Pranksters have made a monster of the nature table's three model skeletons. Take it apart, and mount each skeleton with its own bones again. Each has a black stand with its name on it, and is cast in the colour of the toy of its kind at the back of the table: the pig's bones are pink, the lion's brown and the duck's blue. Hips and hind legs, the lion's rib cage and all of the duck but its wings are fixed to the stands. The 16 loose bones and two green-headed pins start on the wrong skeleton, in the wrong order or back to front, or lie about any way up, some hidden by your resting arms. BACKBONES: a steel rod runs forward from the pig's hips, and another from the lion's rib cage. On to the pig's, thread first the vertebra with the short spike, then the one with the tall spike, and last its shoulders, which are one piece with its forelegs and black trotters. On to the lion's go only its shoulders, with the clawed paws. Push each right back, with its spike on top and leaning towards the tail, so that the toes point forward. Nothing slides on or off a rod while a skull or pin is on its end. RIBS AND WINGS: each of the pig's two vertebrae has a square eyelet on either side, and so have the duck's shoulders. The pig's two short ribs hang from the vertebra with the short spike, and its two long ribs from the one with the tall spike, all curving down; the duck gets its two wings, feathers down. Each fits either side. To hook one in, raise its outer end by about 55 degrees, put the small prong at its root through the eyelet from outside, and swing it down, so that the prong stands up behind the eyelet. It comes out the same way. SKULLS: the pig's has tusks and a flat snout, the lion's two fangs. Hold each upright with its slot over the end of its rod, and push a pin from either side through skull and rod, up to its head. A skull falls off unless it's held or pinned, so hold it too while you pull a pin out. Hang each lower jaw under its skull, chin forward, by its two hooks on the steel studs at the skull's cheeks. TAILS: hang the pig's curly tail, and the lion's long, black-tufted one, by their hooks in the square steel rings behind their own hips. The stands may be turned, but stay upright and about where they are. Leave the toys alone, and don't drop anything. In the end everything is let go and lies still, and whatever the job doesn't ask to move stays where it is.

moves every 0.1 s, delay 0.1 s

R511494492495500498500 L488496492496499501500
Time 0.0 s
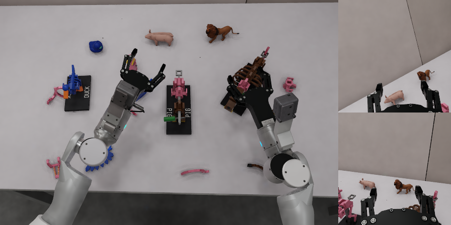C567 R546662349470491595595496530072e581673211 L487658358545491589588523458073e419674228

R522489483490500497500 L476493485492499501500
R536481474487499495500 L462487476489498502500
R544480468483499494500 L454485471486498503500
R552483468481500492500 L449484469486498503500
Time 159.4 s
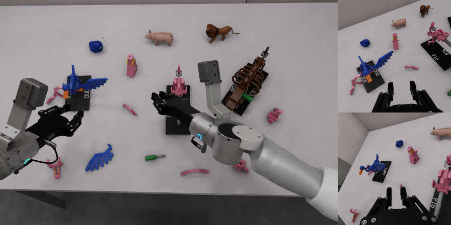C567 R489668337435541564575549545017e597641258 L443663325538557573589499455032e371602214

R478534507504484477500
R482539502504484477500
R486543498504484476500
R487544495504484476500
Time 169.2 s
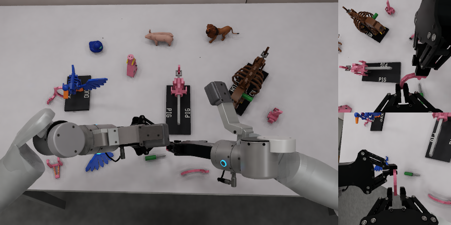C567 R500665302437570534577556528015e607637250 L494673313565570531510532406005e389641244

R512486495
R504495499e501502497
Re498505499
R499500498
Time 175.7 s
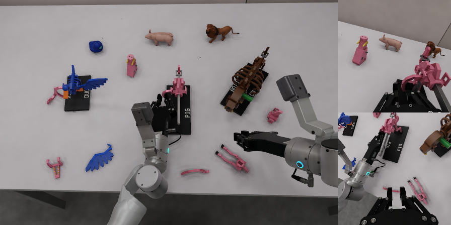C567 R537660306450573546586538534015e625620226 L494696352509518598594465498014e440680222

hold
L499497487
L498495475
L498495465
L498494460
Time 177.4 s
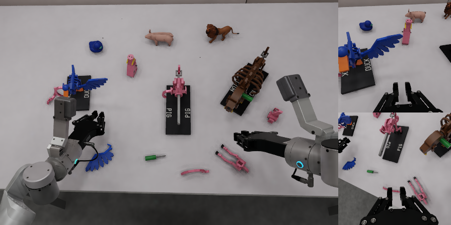C567 R537660306450573546586538534015e625620226 L445697338529551581596486475014e390658211

L428501512490510512500
L427501511490509512500
L436500510491508510500
L442501509492507508500
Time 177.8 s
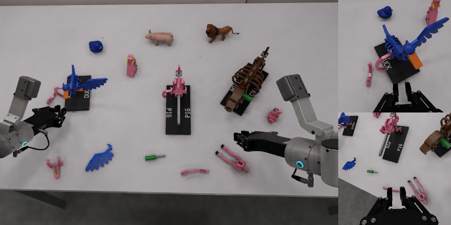C567 R537660306450573546586538534015e625620226 L418698342532566568592496460014e380643219

L458502509494506506500
L468504510495503505500
L487506510497501502500
L499508511
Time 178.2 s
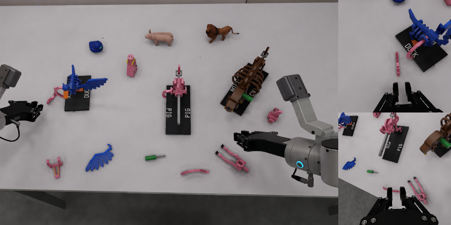C567 R537660306450573546586538534015e625620226 L403700346531574559588500453014e380639227

L503506506
L501502502
hold
hold
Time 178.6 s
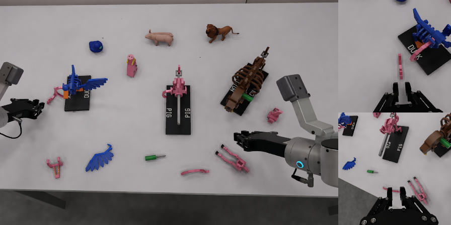C567 R537660306450573546586538534015e625620226 L403702348531575559589500454014e382640230

hold
L503505504
L505510508
L505509507
L503507506
L502506505
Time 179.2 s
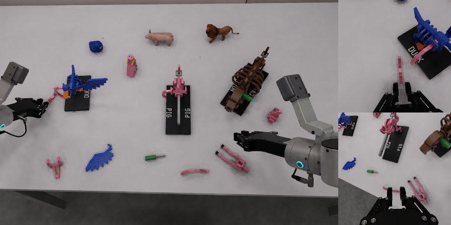C567 R537660306450573546586538534015e625620226 L405705351531575559589500454014e383642232

L503506505
L502504504
L502503503
L502504504
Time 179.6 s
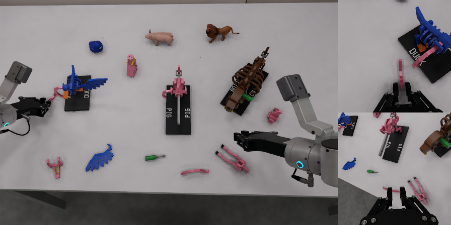C567 R537660306450573546586538534015e625620226 L405707352531575559589500454014e385644234

L502505504
L502503503
L501502502
L501501501501500500486
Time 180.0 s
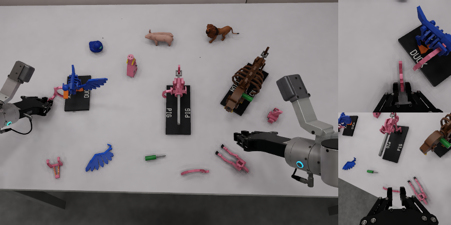C567 R537660306450573546586538534015e625620226 L406709354531575559589500454014e386644235

L500501500500500500486
L500501499500500500495
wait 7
L500490500
L499480500
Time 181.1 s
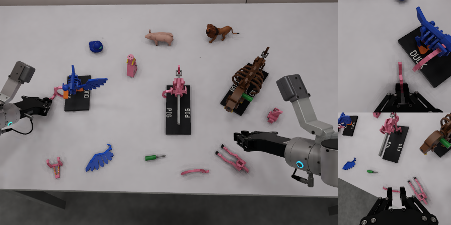C567 R537660306450573546586538534015e625620226 L407709354531574559589500453005e386644235

L499473502
L499473502
L500483502
L500492502
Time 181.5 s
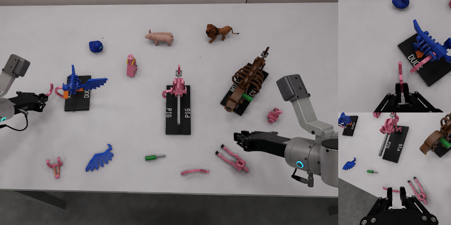C567 R537660306450573546586538534015e625620226 L406701353531575559589500454005e384642234

L500497501
L500498501
L500498501
L500498501
L500497501
L500497501
L499498501
L499499501
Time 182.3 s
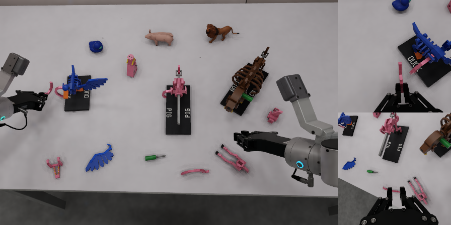C567 R537660306450573546586538534015e624620227 L407699354531574559588500453006e383641234

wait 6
R498500512504504501500 L491498494501502511496
R496501525508508501500 L482497488501503522496
R491509528510509502500 L479496484501504527496
R487515528511510502500 L480496483502505529496
R487518517507507502500 L481492488503506529496
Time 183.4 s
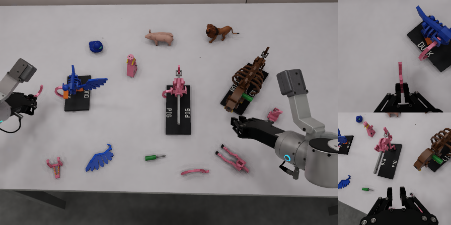C567 R536661317456565562590534528015e622625230 L398697350508579561582530451006e380637231

R488516510505504502500 L484488493504506529496
R486517512509505503500 L486482501505506528496
R480521513512506504500 L489479506506508528496
R477521506510504504500 L489475511507508528496
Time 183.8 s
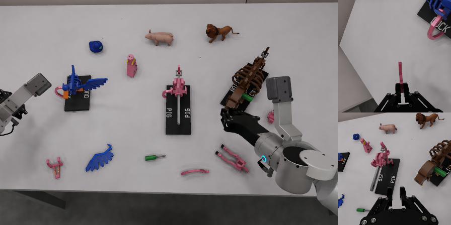C567 R532667325461554575591532524015e618634233 L389691349480571568557565449006e377632228

R477516501509502504500 L490474513507508527496
R474510498511502505500 L493472514508508527496
R471510495512502506500 L495472513508508527496
R469507490512500507500 L503471512508510526496
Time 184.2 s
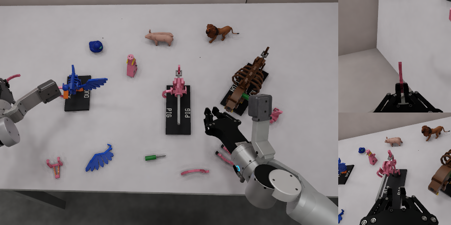C567 R522671327462536585591533526015e612645234 L385679355464549579518587455006e377630230

R469504487511499507500e481527492 L509470511509511525496
R474502487509499506500e484522492 L517469509510511525496
R480502488506500505500 L524468507510512525496
R474500483510499506500 L531467506510514524496
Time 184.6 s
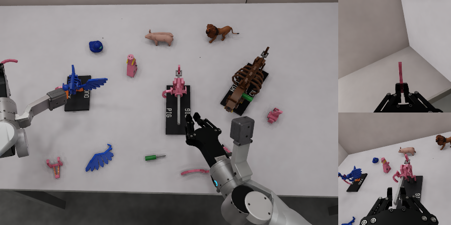C567 R511671323460518590588535532015e605654232 L389665360463521591477592470006e377629231

R465499477513498509500 L533467506510514523496
R465506474511497509500 L536468504511514523496
R469508475511496509500 L538469503511514523496
R476507488507497506500 L541475498510515523496
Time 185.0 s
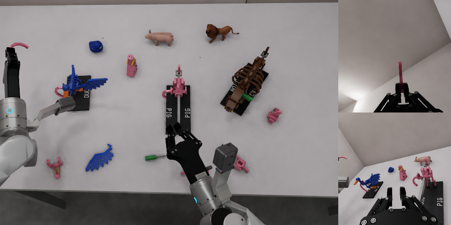C567 R499669315457495590582538542015e597662230 L403650362480493598441581494006e377628231

R481506500503499503500 L543477494510516522496
R488499509 L547485487510517521496
R491498511 L551489481510518521496
R496497508 L555497476509518521496
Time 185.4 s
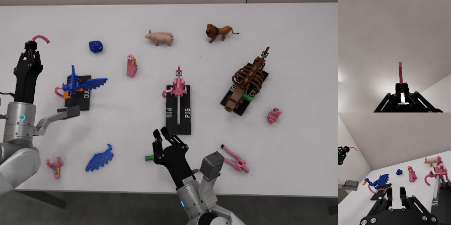C567 R492671315455488589580539545015e591666230 L422640358510474596420556524006e376626230

R498498503 L556499473510519520496
L557502472509520520496
L555503473509519520496
L554508472509519519496
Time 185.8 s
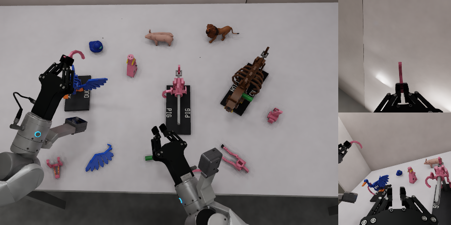C567 R491671317455488589580539545015e590666231 L446639346545467583419523554006e376626230

L554514471509520519496
L551525470509520519496
L547531470509520518496
L541534473506518515496
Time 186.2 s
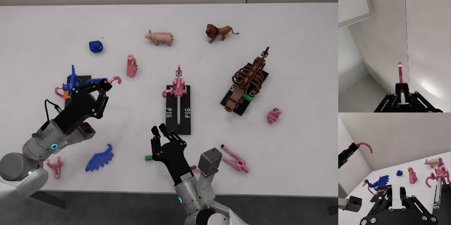C567 R491671317455488589580539546015e590666231 L468646332576474559437492577006e377628232

L535532477505515513496
L528527481505512511496
L523521485503510508496
L516514490502507506496
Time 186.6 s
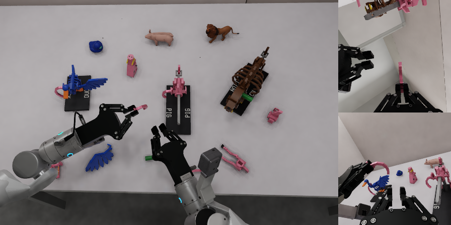C567 R491671317455488589580539546015e590666231 L482658322590485540457474587006e380631236

L511509493502505504496
L505505497
L502502499
hold
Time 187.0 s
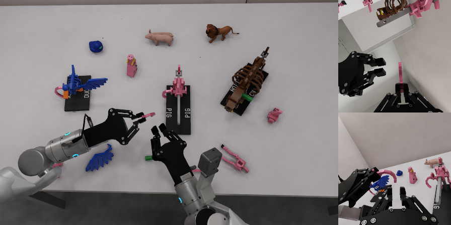C567 R491671317455488589580539546015e590666231 L485661320593488534464470588006e381633237

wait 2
R497499507
R494498512
R495497510
R496498508
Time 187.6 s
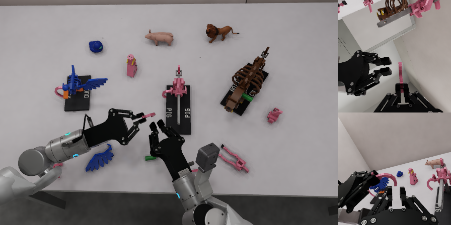C567 R490670320455488589580539546015e588666233 L485661320593488534464470588006e381633237

R496499508
R496499508
R497499506
R497499505
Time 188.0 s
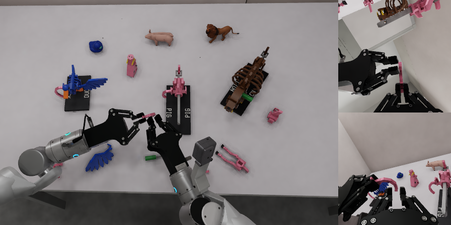C567 R488670323455488589580539546015e586666235 L485661320593488534464470588006e381633237

R497499506
R497499506
R498500504500500500495
R498500502500500500495
